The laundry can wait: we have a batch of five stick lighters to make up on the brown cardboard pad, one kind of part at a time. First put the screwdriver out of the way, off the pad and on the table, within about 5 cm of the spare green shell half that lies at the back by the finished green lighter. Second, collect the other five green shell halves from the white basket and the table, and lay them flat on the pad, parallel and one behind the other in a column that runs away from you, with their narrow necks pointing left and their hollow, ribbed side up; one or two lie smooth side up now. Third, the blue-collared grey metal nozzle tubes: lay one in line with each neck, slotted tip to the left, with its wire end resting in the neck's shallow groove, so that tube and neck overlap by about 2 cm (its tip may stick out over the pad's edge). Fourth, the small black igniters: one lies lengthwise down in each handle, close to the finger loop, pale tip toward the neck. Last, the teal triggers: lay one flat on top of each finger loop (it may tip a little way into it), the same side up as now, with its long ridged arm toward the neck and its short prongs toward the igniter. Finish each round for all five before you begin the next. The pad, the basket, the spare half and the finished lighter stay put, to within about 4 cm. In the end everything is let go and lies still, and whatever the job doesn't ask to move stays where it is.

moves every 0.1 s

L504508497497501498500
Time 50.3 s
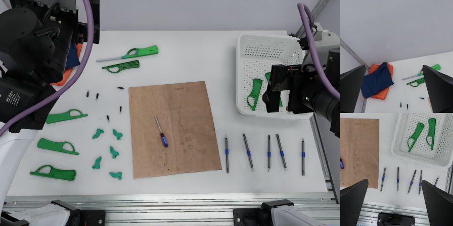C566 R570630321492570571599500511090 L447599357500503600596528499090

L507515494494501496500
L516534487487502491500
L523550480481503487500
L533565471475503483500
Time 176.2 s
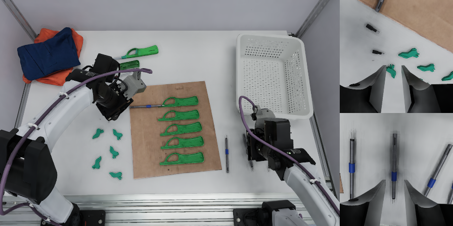C566 R574708307495588547599500511031 L452697333522596516562499422021

L437467486514449496500
L438468486513448495500
L438469485513447495500
L443472486512450496500
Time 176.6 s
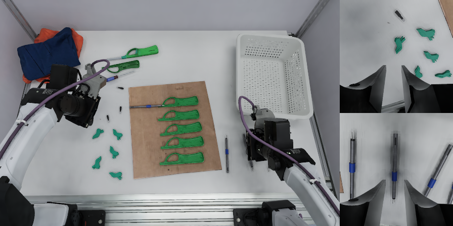C566 R574708307495588547599500512031 L432690325513593533592501460021

L447475486512453496500
L457479489511459497500
L463482491509464498500
L472485495508472499500
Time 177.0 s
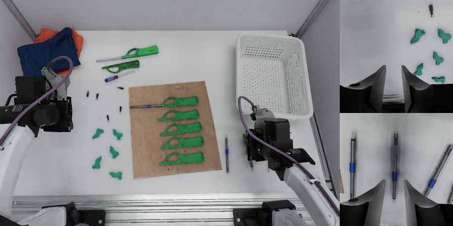C566 R574708307495588547599500512031 L420686319502590542600499497021

L479487498507479500500
L486490499505486501500
L491491502505491502500
L493491503505493502500
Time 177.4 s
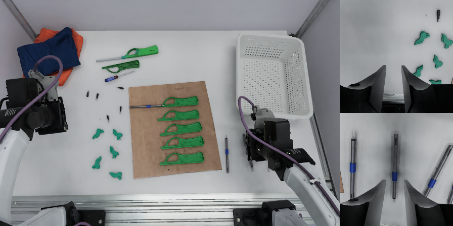C566 R574708307495588547599500512031 L417685318499590544600497507021

L494491503505494502500
L494491503505495503500
L494491503505495503500
L495492503504496503500
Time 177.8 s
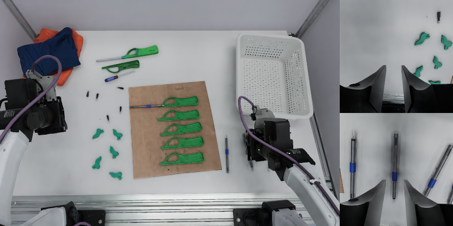C566 R574708307495588547599500512031 L417684318498589545599497510021

L496495504503497502500
L498498503
L499499502
hold
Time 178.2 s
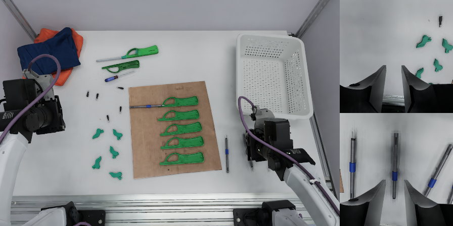C566 R574708307495588547599500512031 L415683318495588547599499513021

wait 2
R500508501
R500517502500502500500
R500519502
R500517505
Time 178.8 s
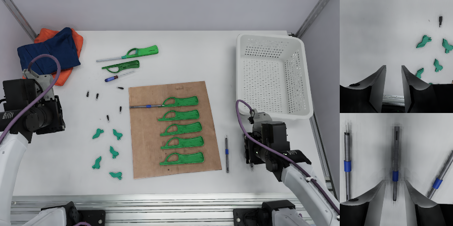C566 R574713305495590544599500512031 L415683318495588547599499513021

R500508509504502500500
R500503512505502500500
R501502510504502500500
R501501509503501500500
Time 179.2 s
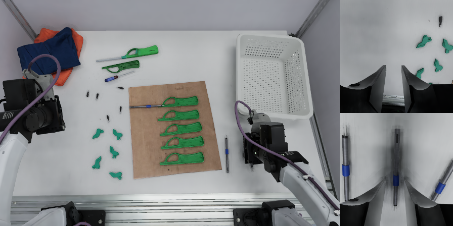C566 R574715306494589545599501511031 L415683318495588547599499513021

R502501507
R502501506
R502500505
R502501505
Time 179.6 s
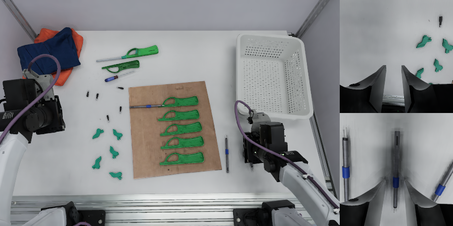C566 R573715306494589546599500511031 L415683318495588547599499513021

R502500504
R501500503
hold
hold
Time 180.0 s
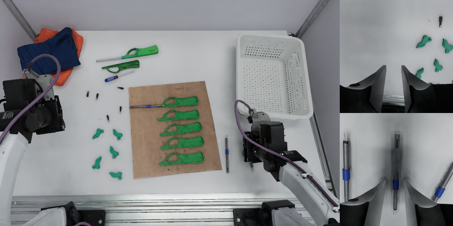C566 R573715307494588547599500511031 L415683318495588547599499513021

hold
hold
hold
R501500499500501499469
R501500499500501499469
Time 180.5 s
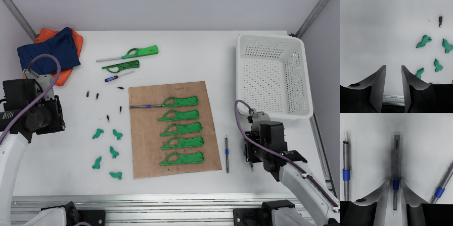C566 R573715307494588547599500511014 L415683318495588547599499513021

R501500499500501499481
R501500499500501500493
R500500499500500500493
R500500499500500500493
R499494500502500500493
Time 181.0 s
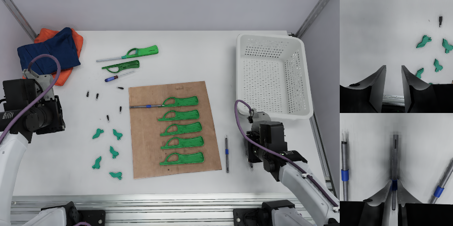C566 R574715307495588547599500510009 L415683318495588547599499513021

R500487500504500500493
R493470500510495501493
R486456500513490501493
R464452500513476501493
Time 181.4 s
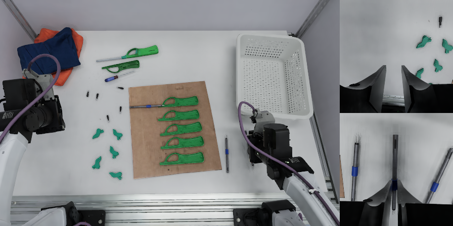C566 R572707307492582557599500514009 L415683318495588547599499513021

R446455501511464500493
R431461503508455498493
R426466502507452498493
R423468503508452498493
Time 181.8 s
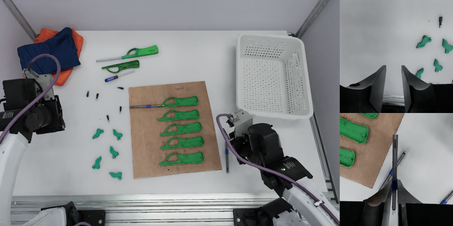C566 R553696307469577556585496552009 L415683318495588547599499513021

R420467504509453499493
R416473506508453498493
R412478508507454499493
R411490509504456498493
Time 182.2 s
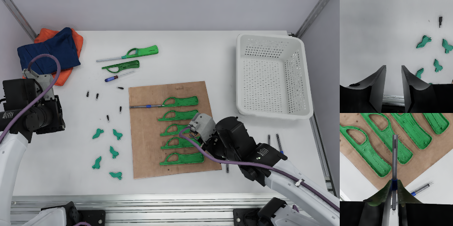C566 R533694306454579541558492581009 L415683318495588547599499513021

R412499509501458496493
R413506507499460496493
R414509506498462496493
R422511502496466496493
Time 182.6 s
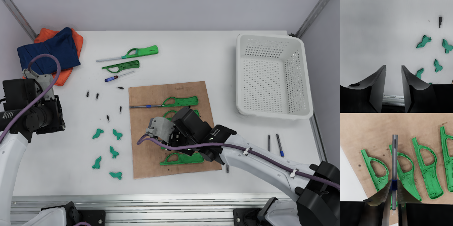C566 R504699308449584518521492598009 L415683318495588547599499513021

R430512499495469496493
R446513497494475496493
R459513496494480496493
R474511495494486496493
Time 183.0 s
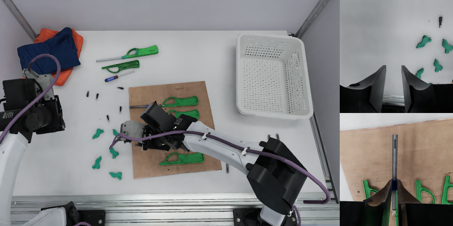C566 R489705310452587505502495600009 L415683318495588547599499513021

R482509495494490497493
R489503494495492499493
R491499493496494500493
R492495493497494501493
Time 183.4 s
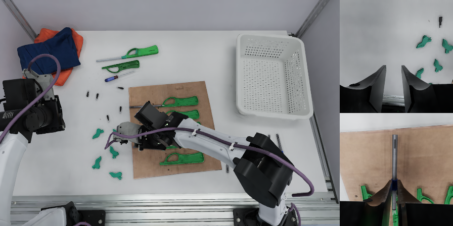C566 R487709310456590500497499600009 L415683318495588547599499513021

R491494495498495502493
R490494495498495503493
R491495495498495503493
R492495495498495502493
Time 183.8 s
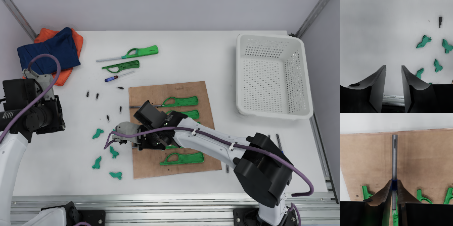C566 R486708309455589498495499600009 L415683318495588547599499513021

R494497496499496501493
R497499497
R500501498
R502501500
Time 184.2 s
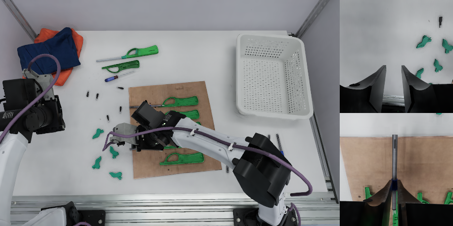C566 R484707308454589496492500600009 L415683318495588547599499513021

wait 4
R498507502500502500493
R495512504
R495515504
R495514504
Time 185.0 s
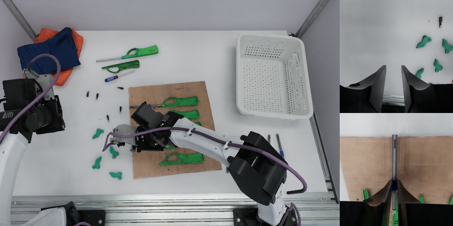C566 R484711308456590495492502600009 L415683318495588547599499513021

R495507504
R496504503502502502493
R497503502
R499504501
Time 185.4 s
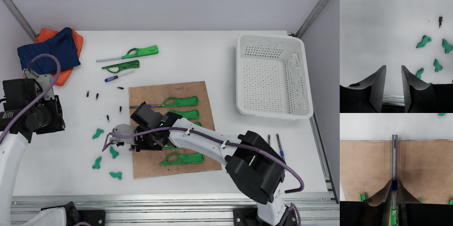C566 R483711309455589496492500600009 L415683318495588547599499513021

R500504500
R501505500
R501505499
R501505499
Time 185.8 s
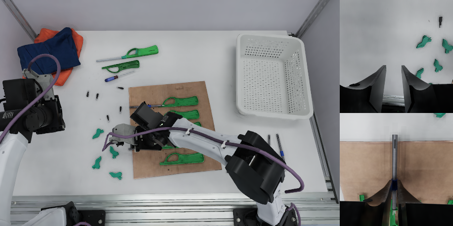C566 R483711309454589496492500600009 L415683318495588547599499513021

R502505499
R502504499
R501502500
hold
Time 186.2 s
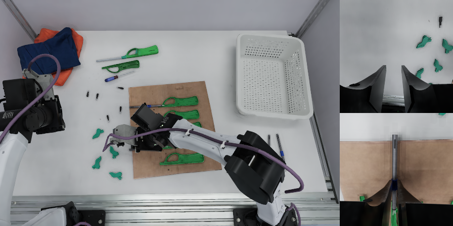C566 R483712309454589496493500600009 L415683318495588547599499513021

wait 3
R501501500
R501502500
R501502499
R501502500
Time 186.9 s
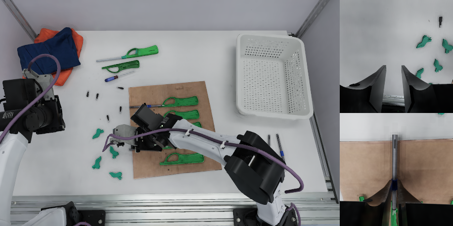C566 R483713309455589497493500600009 L415683318495588547599499513021

hold
hold
R500501500500500500514
R500501500499500500511
R500501500499500500509
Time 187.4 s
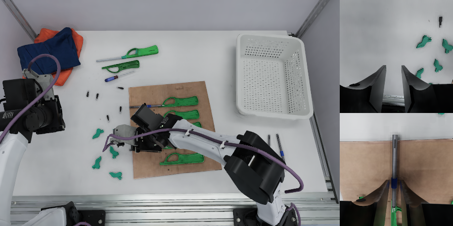C566 R483713309455589497493500600019 L415683318495588547599499513021

hold
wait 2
R500495500
R500493500
R500488500
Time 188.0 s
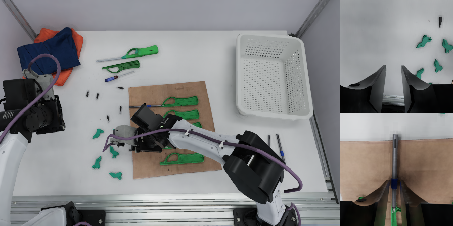C566 R483713309455589497493500600019 L415683318495588547599499513021

R500483500
R499477501
R497470502
R496464503502500503500
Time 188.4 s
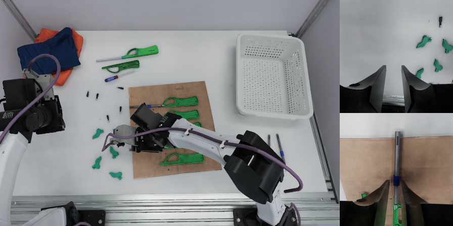C566 R484712308457590495493502600019 L415683318495588547599499513021

R496460503502500503500
R504465501502502503500
R511468501502504503500
R530473500502509503500
